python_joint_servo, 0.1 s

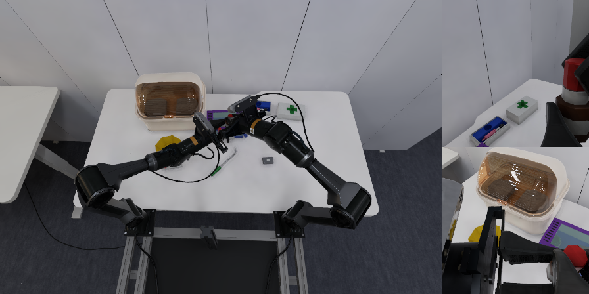R joints 46 70 -72 -10 40 16, 283 -64 398, 63 55 -55, 60 -79 -11, 17. L joints -50 85 -47 8 -31 -3, 287 -53 358, 59 -81 -4, -81 -59 -4, 26. Camera -175 -42 1079, 45 2 -89, 1 -100 -2
right.servo_j([0.803, 1.220, -1.253, -0.179, 0.706, 0.272])
right.gripper.move(0.017)
left.servo_j([-0.876, 1.481, -0.826, 0.142, -0.546, -0.051])
left.gripper.move(0.026)

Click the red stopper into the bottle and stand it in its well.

right.servo_j([0.798, 1.216, -1.252, -0.172, 0.700, 0.265])
right.gripper.move(0.000)
left.servo_j([-0.871, 1.485, -0.819, 0.144, -0.561, -0.053])
left.gripper.move(0.000)
